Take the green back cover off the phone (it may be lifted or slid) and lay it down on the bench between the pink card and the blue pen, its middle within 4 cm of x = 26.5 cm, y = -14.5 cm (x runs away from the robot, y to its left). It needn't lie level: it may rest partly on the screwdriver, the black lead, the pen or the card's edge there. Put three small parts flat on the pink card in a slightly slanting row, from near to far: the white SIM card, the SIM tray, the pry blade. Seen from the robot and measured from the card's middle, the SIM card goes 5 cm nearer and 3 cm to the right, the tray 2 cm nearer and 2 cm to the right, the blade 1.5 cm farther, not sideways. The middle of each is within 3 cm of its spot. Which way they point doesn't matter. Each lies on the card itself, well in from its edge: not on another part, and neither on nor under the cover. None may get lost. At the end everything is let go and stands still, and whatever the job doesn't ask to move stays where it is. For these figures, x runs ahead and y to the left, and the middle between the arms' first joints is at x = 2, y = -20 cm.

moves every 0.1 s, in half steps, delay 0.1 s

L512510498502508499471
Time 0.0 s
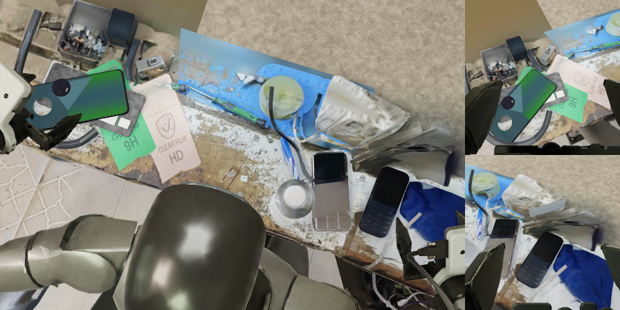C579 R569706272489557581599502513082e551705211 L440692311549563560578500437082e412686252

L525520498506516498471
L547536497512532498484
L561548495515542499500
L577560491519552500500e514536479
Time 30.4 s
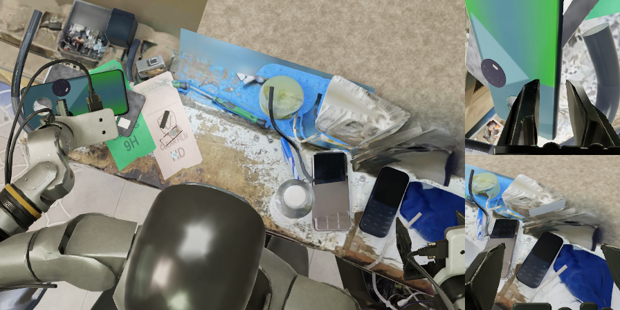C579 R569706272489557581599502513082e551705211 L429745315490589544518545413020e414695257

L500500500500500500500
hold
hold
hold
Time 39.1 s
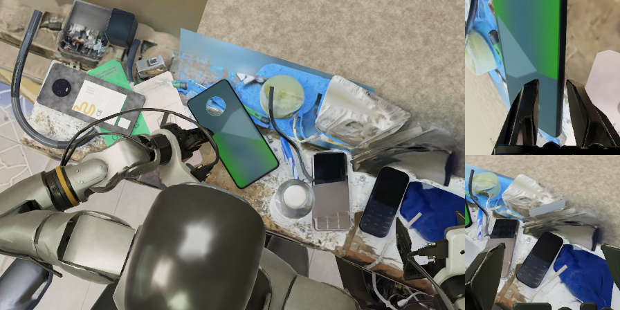C579 R569706272489557581599502513082e551705211 L488743308561571534437570466021e420703270

L483458487
L465444478
L448440471
L446436469
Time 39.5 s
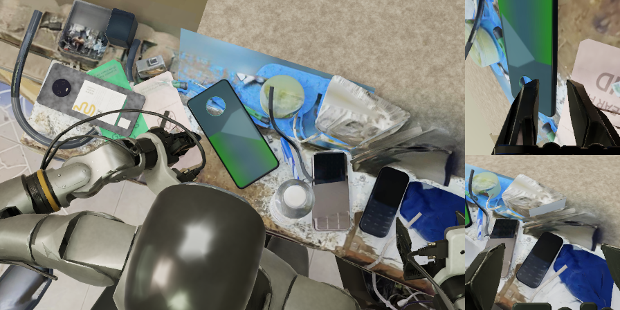C579 R569706272489557581599502513082e551705211 L480737303559574532436567464021e415694265

L455428479506502494500e482432426
L470438493510502492500e494474430
L477452501511502496500
L487476500506502500500
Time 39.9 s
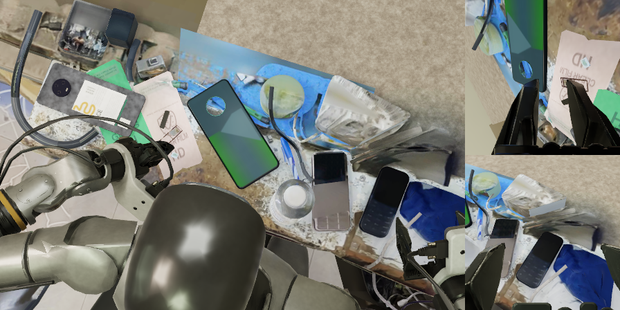C579 R569706272489557581599502513082e551705211 L473727299561571534438570466021e412683255

L493492498
hold
L499502496
L497502497
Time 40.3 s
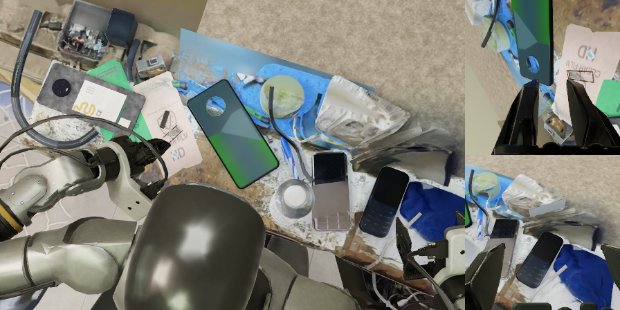C579 R569706272489557581599502513082e551705211 L473726299562571534437571467021e412683253

L497504497
L497504499
hold
hold
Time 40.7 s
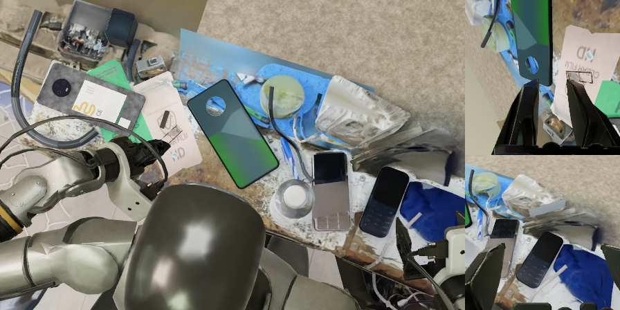C579 R569706272489557581599502513082e551705211 L473726299562571534437570467021e412683253

hold
hold
hold
hold
